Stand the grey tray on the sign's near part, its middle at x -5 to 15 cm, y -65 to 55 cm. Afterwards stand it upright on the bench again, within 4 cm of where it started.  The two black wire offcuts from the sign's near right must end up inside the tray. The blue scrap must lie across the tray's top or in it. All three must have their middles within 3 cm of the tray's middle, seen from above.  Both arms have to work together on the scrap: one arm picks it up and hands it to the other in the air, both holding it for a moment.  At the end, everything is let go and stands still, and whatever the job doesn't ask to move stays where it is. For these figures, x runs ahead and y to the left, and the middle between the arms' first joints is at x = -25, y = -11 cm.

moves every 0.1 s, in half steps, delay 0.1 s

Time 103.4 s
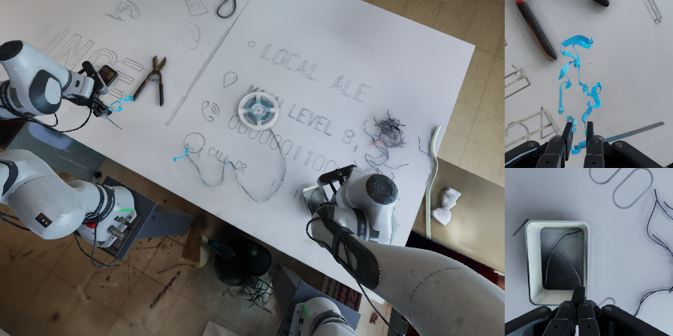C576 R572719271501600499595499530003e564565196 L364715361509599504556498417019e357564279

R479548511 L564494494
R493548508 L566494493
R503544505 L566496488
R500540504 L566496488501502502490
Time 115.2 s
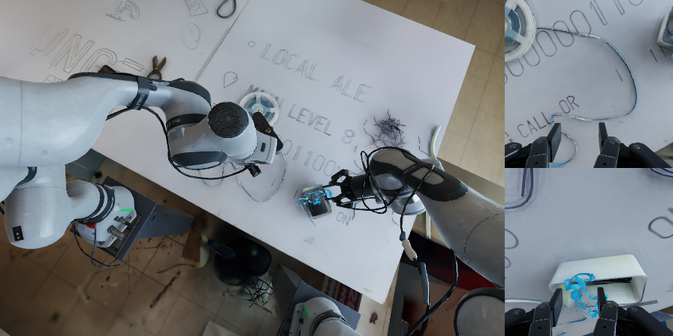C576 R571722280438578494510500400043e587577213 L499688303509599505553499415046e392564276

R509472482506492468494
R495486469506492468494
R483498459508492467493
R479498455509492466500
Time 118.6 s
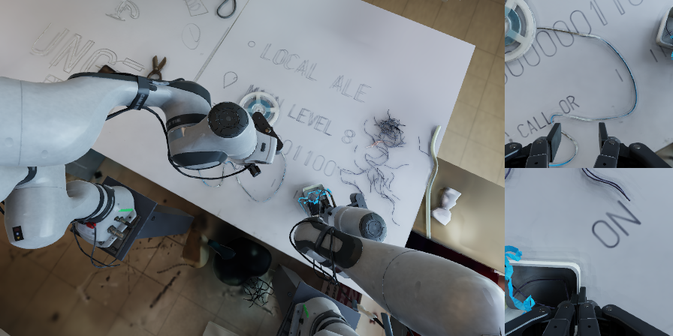C576 R568732261495599513529513405004e566568205 L499688303509599505553499415046e392564276

hold
R500490500
R499478498
R499452498
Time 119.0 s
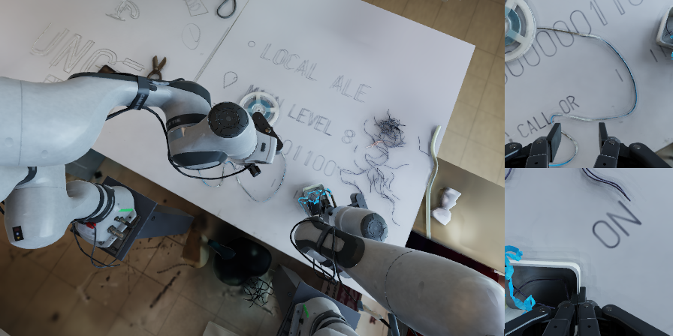C576 R568731261495599513529514405004e565567203 L499688303509599505553499415046e392564276

R499438498
R499448498
R500466496
R502488495
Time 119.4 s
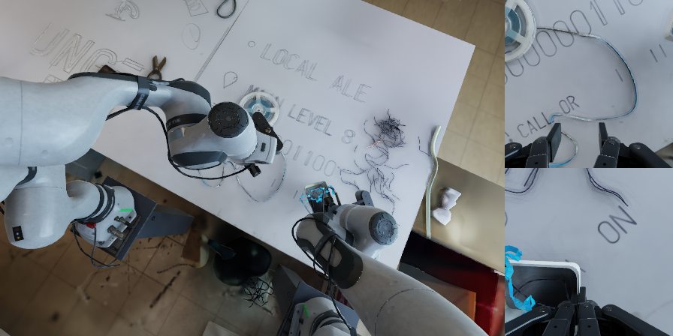C576 R568721261495599513529514405004e556563190 L499688303509599505553499415046e392564276

R503496496e504498491
Re510498497
R504502498
hold
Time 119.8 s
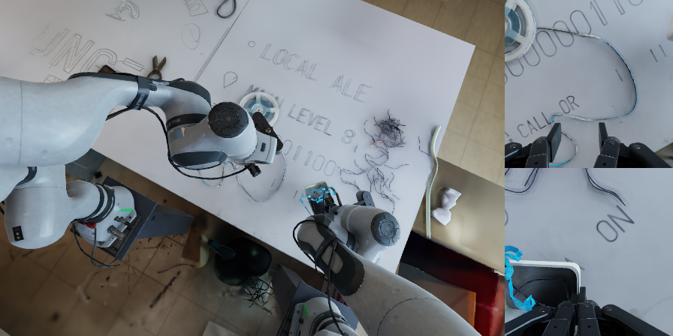C576 R568720261494599513529514405004e555563188 L499688303509599505553499415046e392564276

hold
hold
hold
hold
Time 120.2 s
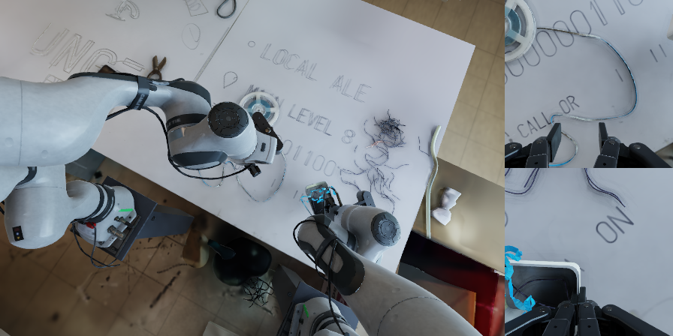C576 R568720261495599513529514405004e555563188 L499688303509599505553499415046e392564276

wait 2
R510500497500502500497
R518500495500504500497
R538500491499508498497
R551500489499512498497
R563498487500514500497
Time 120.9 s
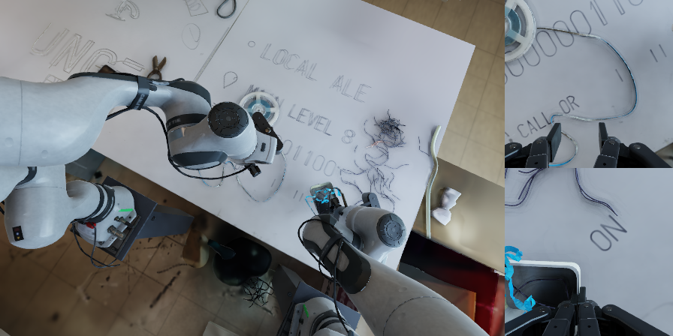C576 R573720260496599513524514404004e556563188 L499688303509599505553499415046e392564276

R565498486500516500497
R567498485500516500497
R565500486500514500497
R565500486500514500497
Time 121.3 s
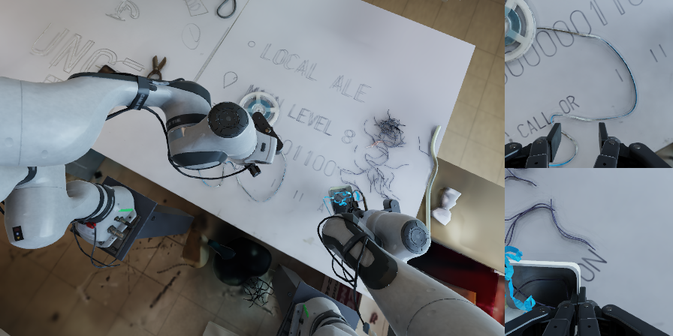C576 R587719257498599514512514402004e559563188 L499688303509599505553499415046e392564276

R566500488500516500497
R568498487500516500497
R565500486500514500497
R565500486498514501497
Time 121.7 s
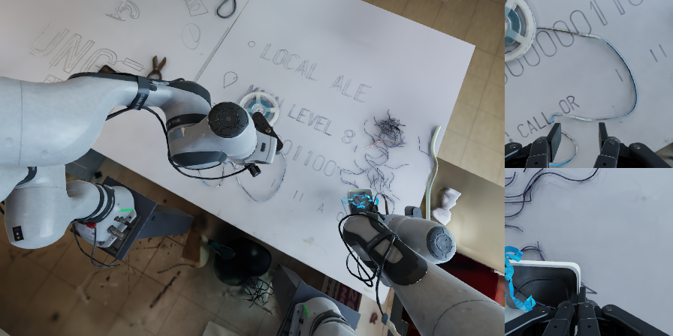C576 R601719254500599514500514401004e564563189 L499688303509599505553499415046e392564276

R565500486498516501497
R565500486499516503497
R564500485500516500497
R564500485500514500497
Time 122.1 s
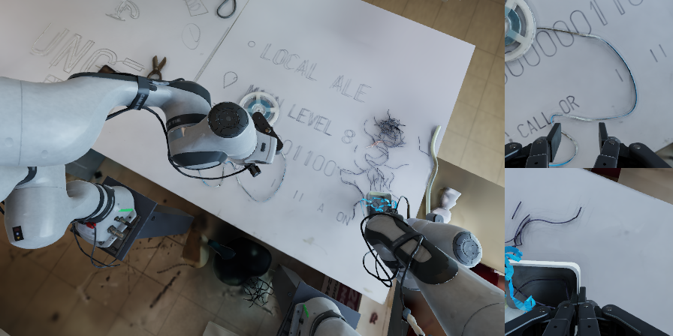C576 R615719251501599514488514402004e569564190 L499688303509599505553499415046e392564276

R564500485500514500497
R563502483500516500497
R566500484498516501497
R563500483498516501497
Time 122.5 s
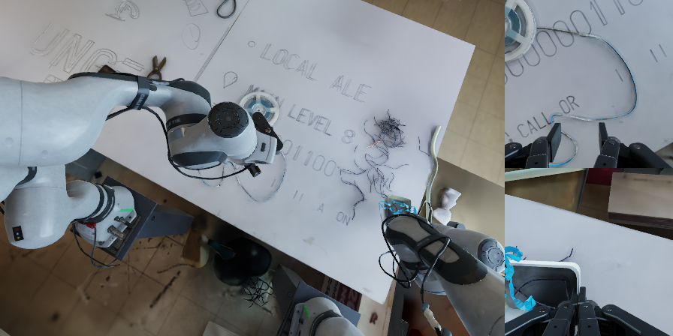C576 R629720248503599514476514404004e575565191 L499688303509599505553499415046e392564276

R565500482501516502497
R562502481500514500497
R562502481500514500497
R563500483498516501497
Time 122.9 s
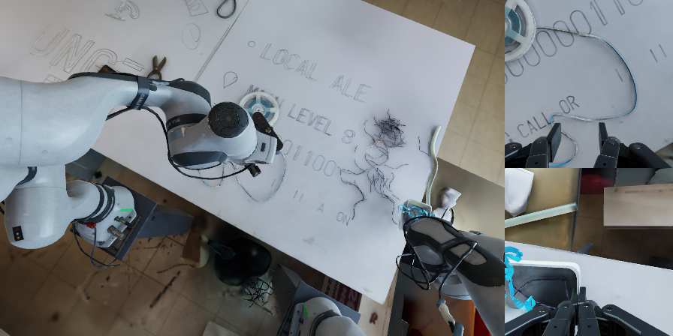C576 R643720243505599513465514408004e581566191 L499688303509599505553499415046e392564276

R564500480499516503497
R564500480499516503497
R563500478500516500497
R561502479500514500497
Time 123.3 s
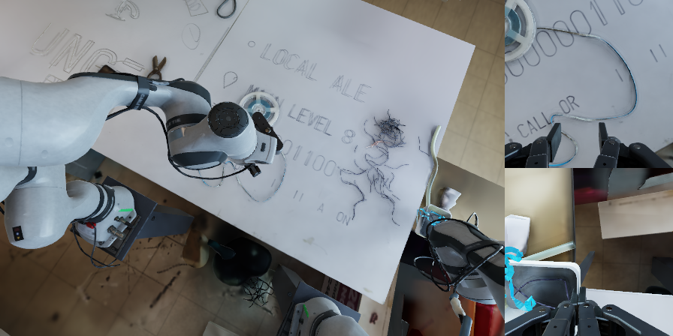C576 R657720239506599512453514413004e588569192 L499688303509599505553499415046e392564276

R560502478500514500497
R562502477501516502497
R562500477500516500497
R560500478498516501497
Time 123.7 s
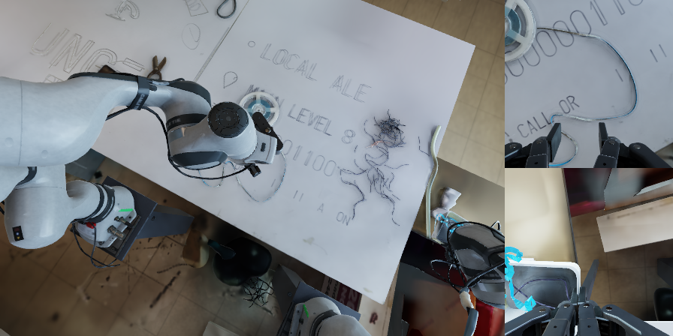C576 R670720234508599512443514419004e594571193 L499688303509599505553499415046e392564276

R560502478498516501497
R562502477501514502497
R564504476501514502497
R559512478501514502497
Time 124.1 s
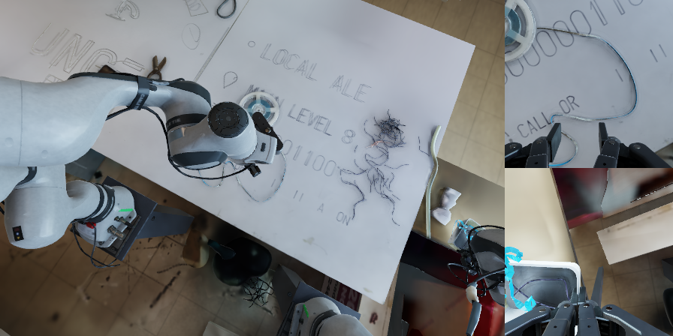C576 R683721228509599510434514426004e600575193 L499688303509599505553499415046e392564276

R554518483500514500497
R539532489500510500497
R529538491500508500497
R514542497
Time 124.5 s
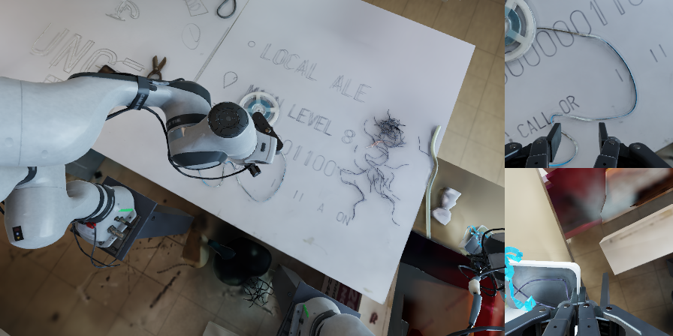C576 R693726224509599509427513433004e607580195 L499688303509599505553499415046e392564276

R507540501
R502530504
R502522504
R502510504
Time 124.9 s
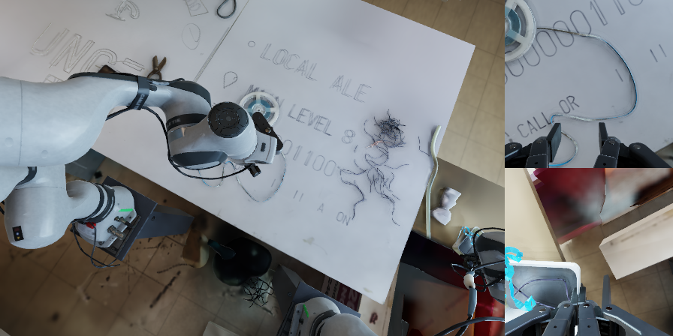C576 R695735224510599509426513434004e612585197 L499688303509599505553499415046e392564276

R501504502
R501502502501500502521
R499502503501500502521
R499500503500500500518
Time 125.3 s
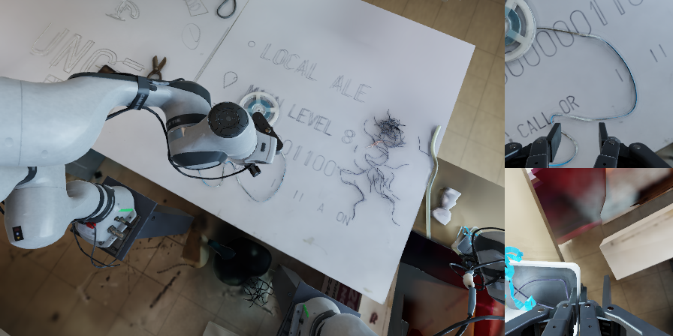C576 R695736224509599509426513434011e613586197 L499688303509599505553499415046e392564276

R499498503502500499508
R496476500
R494454497
R489414492
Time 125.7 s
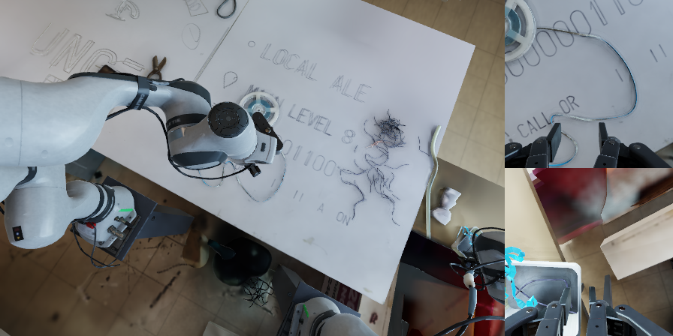C576 R695734224510599510426514434024e611584196 L499688303509599505553499415046e392564276

R486396490
R485412492
R486438494
R495480496
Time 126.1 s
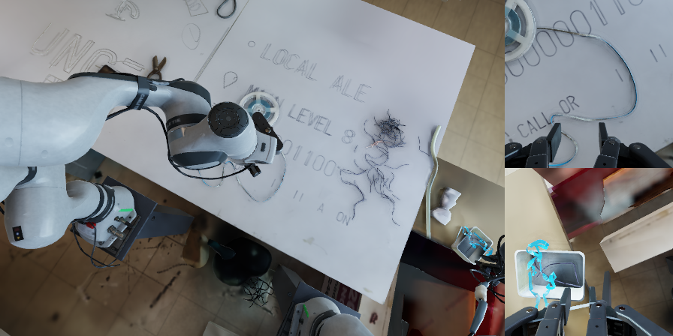C576 R693715223510599510426514434024e601575192 L499688303509599505553499415046e392564276

R496494497
hold
hold
hold
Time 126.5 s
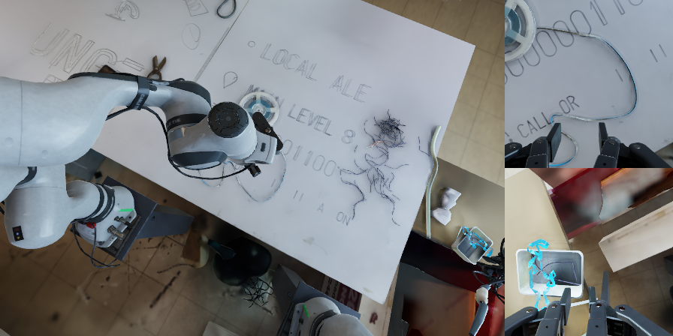C576 R693713222510599510426514434024e599574191 L499688303509599505553499415046e392564276

hold
hold
hold
hold
hold
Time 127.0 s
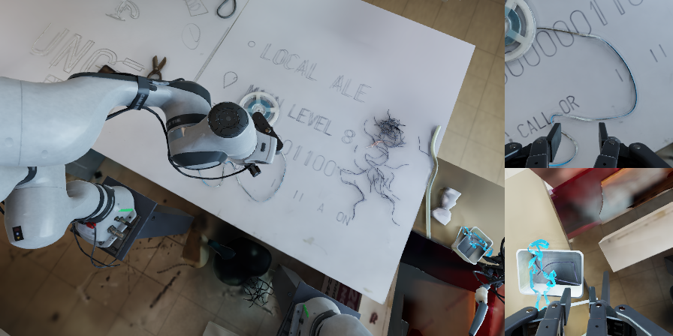C576 R693713222510599510426514434024e599574191 L499688303509599505553499415046e392564276

hold
hold
hold
hold
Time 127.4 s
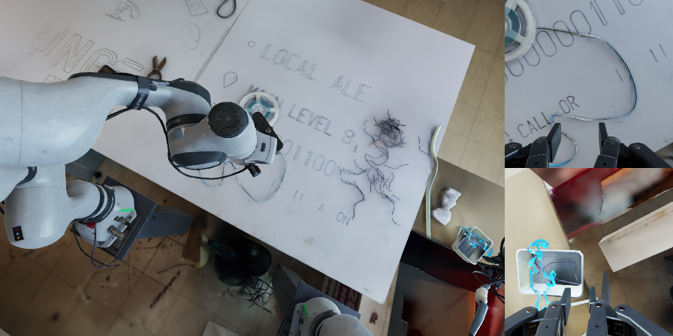C576 R692713222510599510426514434024e599574191 L499688303509599505553499415046e392564276

hold
hold
hold
hold
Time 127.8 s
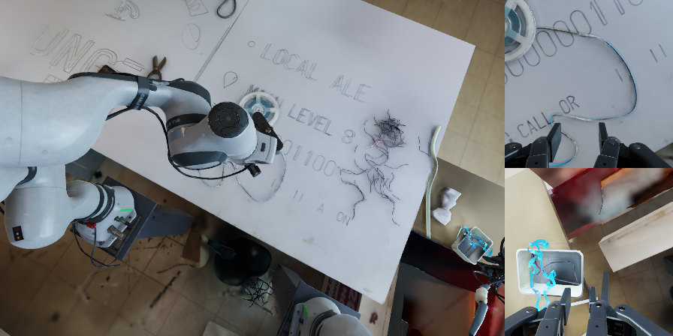C576 R692713222510599510426514434024e599574191 L499688303509599505553499415046e392564276

done
